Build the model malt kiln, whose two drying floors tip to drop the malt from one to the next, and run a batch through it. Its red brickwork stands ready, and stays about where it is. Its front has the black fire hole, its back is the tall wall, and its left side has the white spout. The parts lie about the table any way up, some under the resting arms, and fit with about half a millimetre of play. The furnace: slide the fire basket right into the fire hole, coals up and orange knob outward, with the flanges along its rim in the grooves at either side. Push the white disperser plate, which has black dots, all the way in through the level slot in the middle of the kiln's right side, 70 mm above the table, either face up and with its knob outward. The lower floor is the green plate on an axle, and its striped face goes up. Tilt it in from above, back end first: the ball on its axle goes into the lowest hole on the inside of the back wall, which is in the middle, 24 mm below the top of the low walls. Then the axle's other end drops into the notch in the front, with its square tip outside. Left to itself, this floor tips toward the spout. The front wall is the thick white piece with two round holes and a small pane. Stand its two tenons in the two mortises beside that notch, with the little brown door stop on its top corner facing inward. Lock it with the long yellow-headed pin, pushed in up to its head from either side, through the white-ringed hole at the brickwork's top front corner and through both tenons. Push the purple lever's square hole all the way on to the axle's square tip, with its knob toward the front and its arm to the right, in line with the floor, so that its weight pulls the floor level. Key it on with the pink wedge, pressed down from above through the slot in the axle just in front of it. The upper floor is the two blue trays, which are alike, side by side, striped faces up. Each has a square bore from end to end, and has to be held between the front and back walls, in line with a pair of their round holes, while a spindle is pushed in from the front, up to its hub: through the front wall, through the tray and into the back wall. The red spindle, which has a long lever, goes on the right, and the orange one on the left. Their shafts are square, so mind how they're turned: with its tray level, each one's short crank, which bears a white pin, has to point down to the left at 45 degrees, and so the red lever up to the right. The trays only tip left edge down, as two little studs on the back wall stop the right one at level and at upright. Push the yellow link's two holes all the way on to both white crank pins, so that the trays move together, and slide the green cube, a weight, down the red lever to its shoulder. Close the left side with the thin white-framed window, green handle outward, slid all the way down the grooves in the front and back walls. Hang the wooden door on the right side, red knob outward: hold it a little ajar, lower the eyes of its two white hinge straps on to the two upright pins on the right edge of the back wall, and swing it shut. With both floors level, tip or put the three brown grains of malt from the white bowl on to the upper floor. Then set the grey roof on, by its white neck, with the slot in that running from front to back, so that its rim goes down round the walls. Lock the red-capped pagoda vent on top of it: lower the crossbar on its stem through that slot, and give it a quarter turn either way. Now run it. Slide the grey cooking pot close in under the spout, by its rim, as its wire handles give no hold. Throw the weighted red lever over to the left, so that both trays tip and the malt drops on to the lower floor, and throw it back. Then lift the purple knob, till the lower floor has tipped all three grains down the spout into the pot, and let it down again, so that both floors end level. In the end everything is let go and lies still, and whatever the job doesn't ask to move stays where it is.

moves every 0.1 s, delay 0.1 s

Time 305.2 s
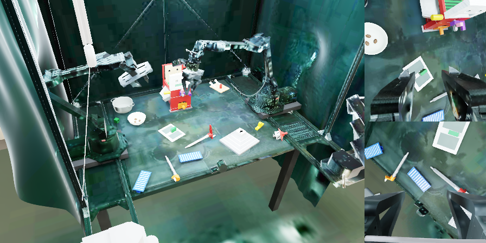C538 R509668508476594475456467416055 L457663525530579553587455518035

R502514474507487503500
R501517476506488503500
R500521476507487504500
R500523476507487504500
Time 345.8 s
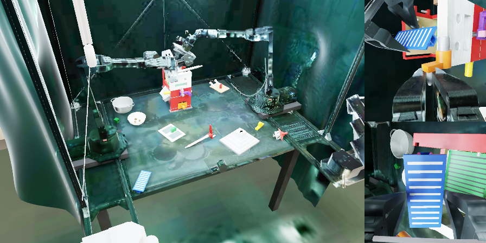C538 R489669587439579491428441463045 L486661563505557582526578444007

R499496504 L502497500
R500497502
R500498501
R500498500
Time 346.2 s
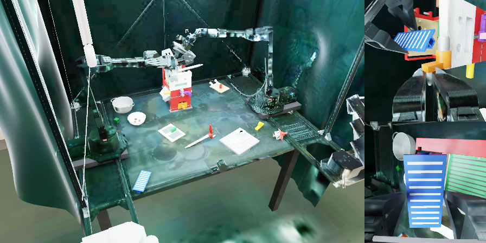C538 R489668588439579491429440464045 L486660564506557582527578444007

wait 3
R501501500
R501504501
R501506502
R502508501
R502511501
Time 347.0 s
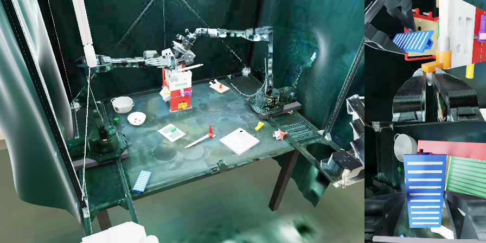C538 R489668589438578492429439464045 L486660563506557582527578444007

R502512500
R503511499
R503512499
R503511499
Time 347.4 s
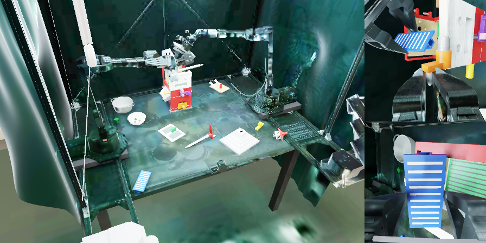C538 R489669589437577492429439464045 L486660563506557582527578444007

R503511499
R503510497
R503509496
R504509496499500498490
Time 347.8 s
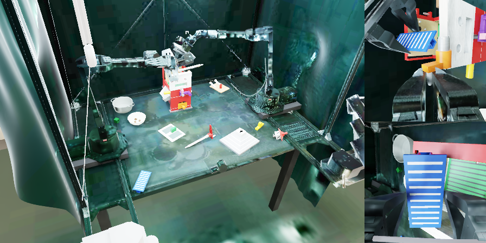C538 R489670589437577492429439464045 L486660563506557582527578444007

R504508495
R503508495494500497490
R503509494491499495490
R502509497489500495490
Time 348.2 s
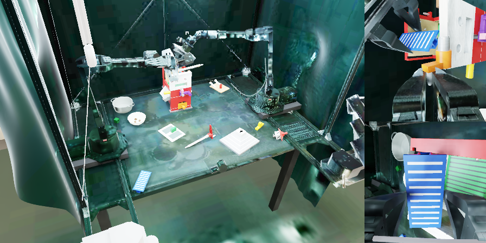C538 R490672588439579488428439467045 L486660563506557582527578444007

R501508499489500495490
R500508499493499497490
R499509498496499498490
R499510497
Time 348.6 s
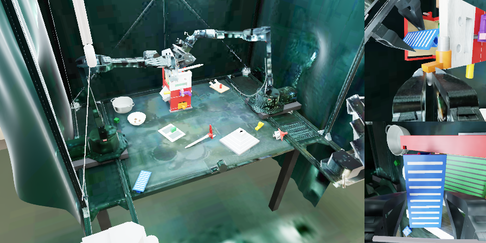C538 R490673589442579481425439473045 L486660563506557582527578444007

R499511498
R500512499
R501515499
R501517498499499500490
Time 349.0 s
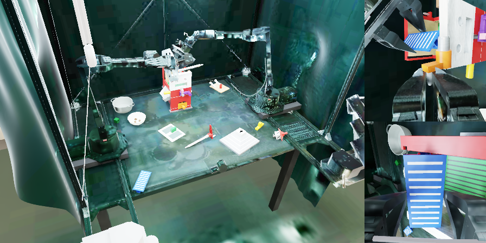C538 R489674588441579481426438473045 L486660563506557582527578444007

R499518498498499502490
R500516498
R500515498497500502490
R500516499497500503490
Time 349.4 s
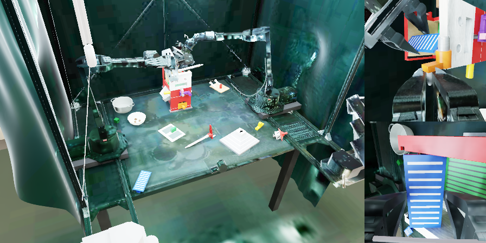C538 R488676588438576479429435473045 L486660563506557582527578444007

R500515499
R500514499498501502490
R500515500498501503490
R501513499
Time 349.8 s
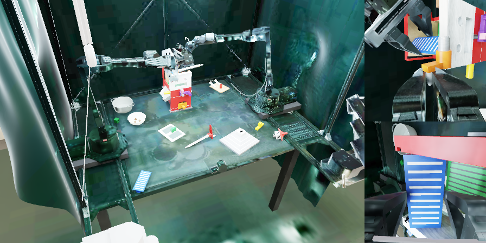C538 R487679588434572478433431474045 L486660563506557582527578444007

R502512499
R502512500
R502512500
R501513500
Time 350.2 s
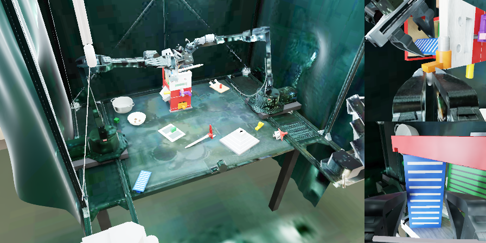C538 R486680588433571478434429475045 L486660563506557582527578444007

R502514500
R502515500
R502514499
R500500500500500500490
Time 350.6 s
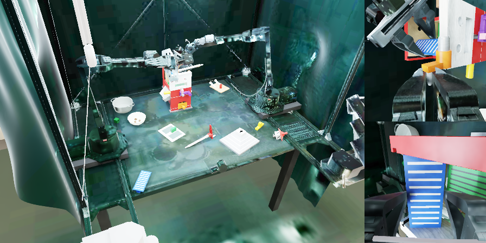C538 R486681587433570477434429475045 L486660563506557582527578444007

R500500500
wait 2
R502502501
R505504501499500498490
R505505501
R504505501
R502506501
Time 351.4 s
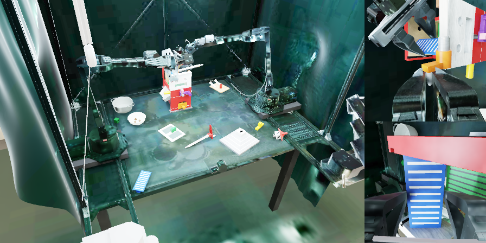C538 R486681588433571477434429475045 L486660563506557582527578444007

R502507500
R501509500
R501510500
R501512500
R501512500
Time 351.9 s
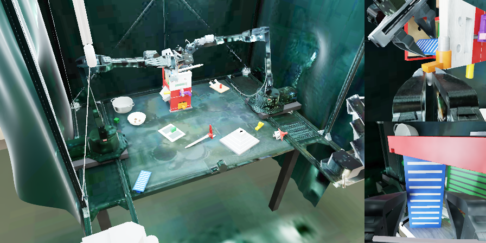C538 R486681587433570477434429476045 L486660563506557582527578444007

R502511500
R502511500
R502511501
R502511501
R503510501
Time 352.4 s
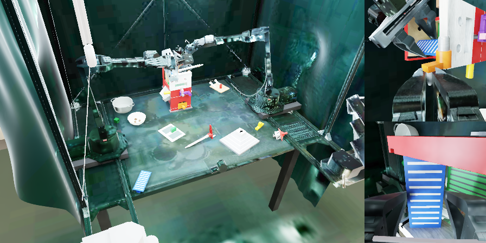C538 R486682587433570477434429476045 L486660563506557582527578444007

R502508500
R502505500
R501502500
R501502499
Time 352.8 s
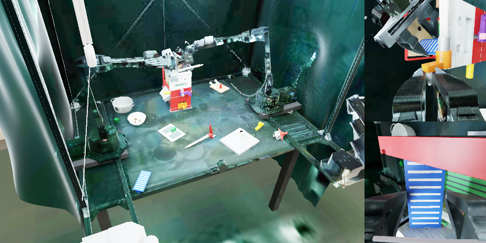C538 R486684588434571477433430476045 L486660563506557582527578444007

hold
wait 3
L502501497499499496494
L504504495497498493494
L507508491495495488494
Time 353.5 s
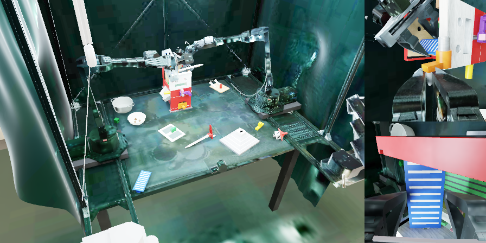C538 R487684588434571477433430476045 L487661563507557582530577443007

L509510488493493484494
L510511485492492482494
L510512485492492482494
L509513485492491483494
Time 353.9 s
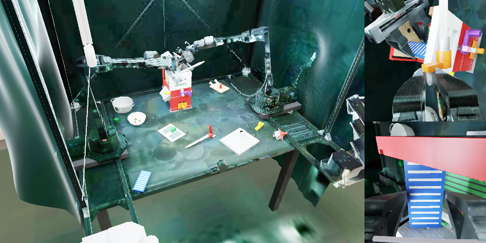C538 R487684588434571477433430476045 L491664558512562578552563442007

L509515484491491484494
L508515484490491484494
L508515484490491484494
L508515484490490484494
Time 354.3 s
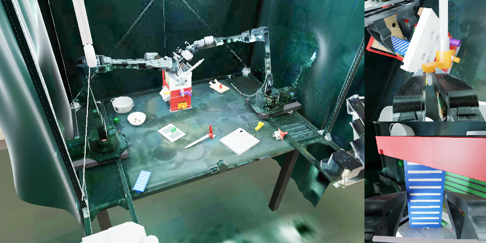C538 R487684588434571477433430476045 L494668553518567573571543444007

L508514483490490485494
L507514483490490485494
L507514482490490486494
L507514483490490486494
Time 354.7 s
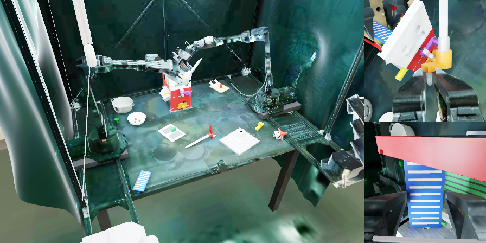C538 R487684588434571477433430476045 L498672547522571567585520451007

L506513483489489486494
L506513483489489486494
L505513482489489487494
L505512482489489487494
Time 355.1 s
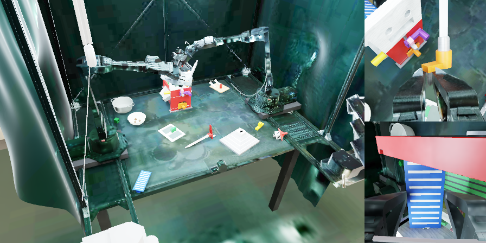C538 R487684588434571477433430476045 L501675540527574561593497463007

L505512482489489488494
L505511482489488488494
L504511482488488488494
L504512481488488489494
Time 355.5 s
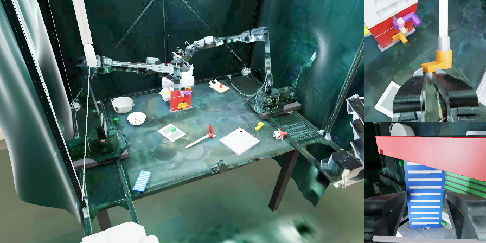C538 R487684588434571477433430476045 L503679534530577555595477480007

L504511482488488489494
L503511481488488489494
L503511482488488490494
L503510482488487490494
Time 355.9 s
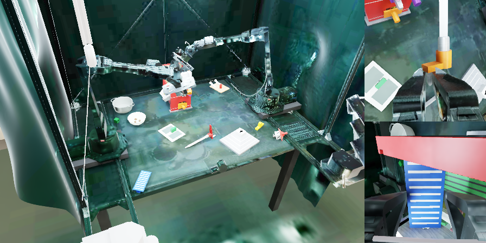C538 R487684588434571477433430476045 L506682527534580549592461501007

L502510481488487490494
L501510483488487491494
L501510485488488492494
L499506491492492495494
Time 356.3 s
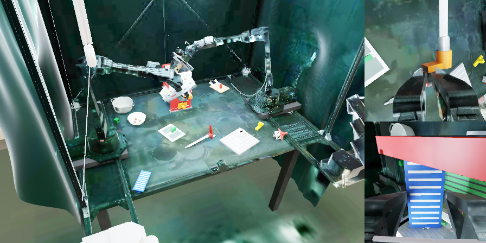C538 R487684588434571477433430476045 L508684521537583543584451523007

L496505499496497498494
L494504505
L494502508499499499494
L493501512
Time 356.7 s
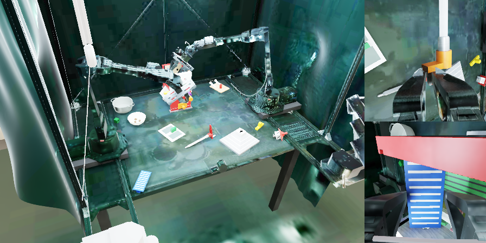C538 R487684588434571477433430476045 L508685521538583541582449527007

L492501512499498500494
L492502512
L493501509
L494501507
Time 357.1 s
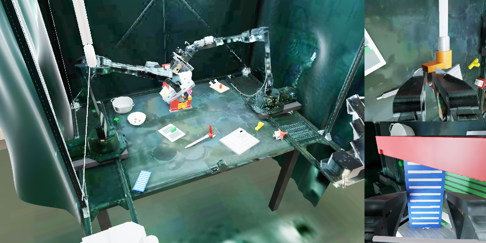C538 R487684588434571477433430476045 L507685523538583541581449529007

L495501504
L495501504
L495501504
L495501504
L497500503
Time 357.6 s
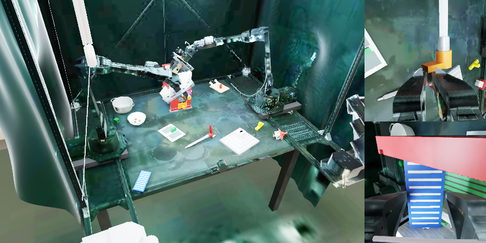C538 R487684588434571477433430476045 L506685524537583541581449529007

L498501501
hold
hold
hold
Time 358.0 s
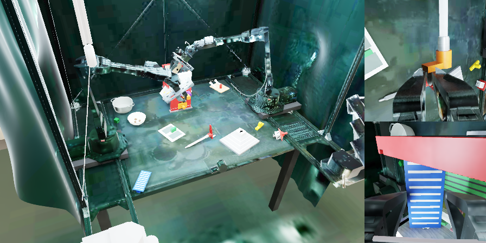C538 R487684588434571477433430476045 L506686524537583541581450529007

hold
L499500505
L497499509500500499494
L496499511
L497500509
L498499507500500498494
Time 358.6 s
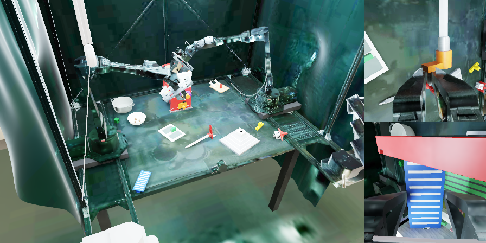C538 R487684588434571477433430476045 L504685528538583541581449529007

L498500506
L498500507
L497500507
L498500505
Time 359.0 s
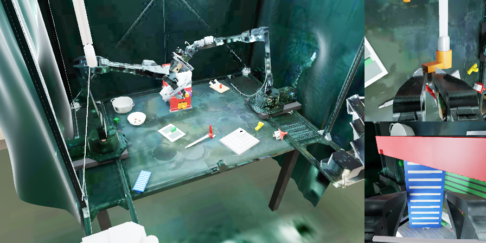C538 R487684588434571477433430476045 L504685530539583541580448529007

L499500502
hold
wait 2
L500500502
L500500504
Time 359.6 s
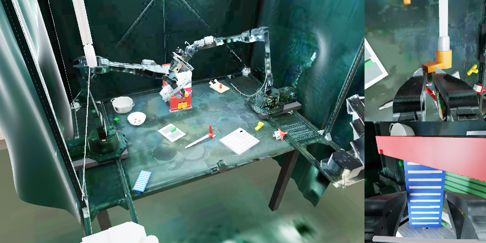C538 R487684588434571477433430476045 L503685530539583541580448529007

L498500506
L498500507
L498500507
L497500508
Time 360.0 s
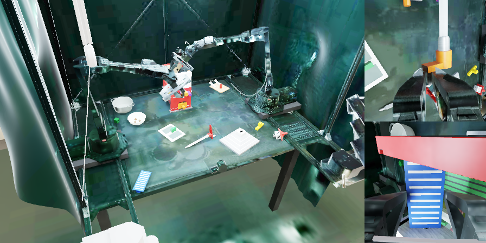C538 R487684588434571477433430476045 L503685532539583540580448529007

L497500509
L497500509
L496500511
L496500512
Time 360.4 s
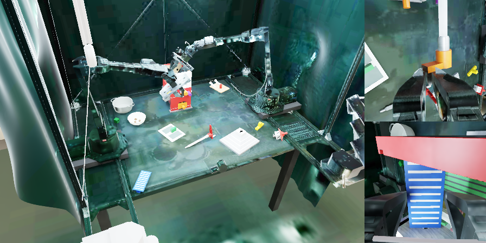C538 R487684588434571477433430476045 L502685535539583541580448529007

L497500509
L498500507
L498500507
L498500507
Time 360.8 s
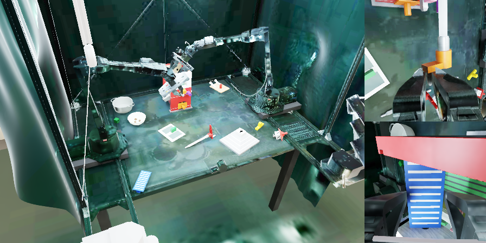C538 R487684588434571477433430476045 L501685537539583541581448529007

L498500507
L498500507
L498500506
L499500505
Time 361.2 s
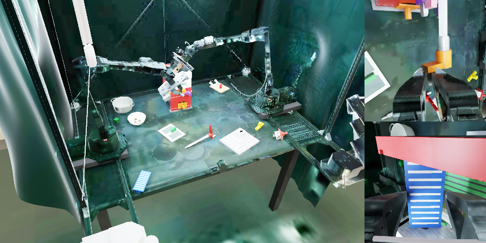C538 R487684588434571477433430476045 L500685539539583541581448529007

L500500503
hold
hold
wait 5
R500500500500500500514
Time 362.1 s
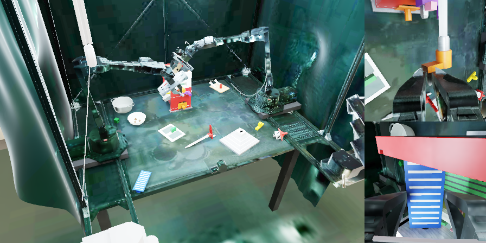C538 R487684588434571477433430476045 L500685540539583541580448529007

R500501500500499500511
R500501500500500500509
hold
hold
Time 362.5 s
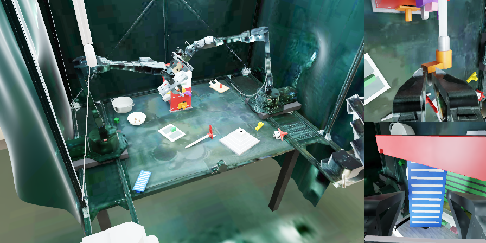C538 R487684587434571477433430476054 L500685540539583540580448529007

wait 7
L499500502
L498500504
L497500507
L496500509
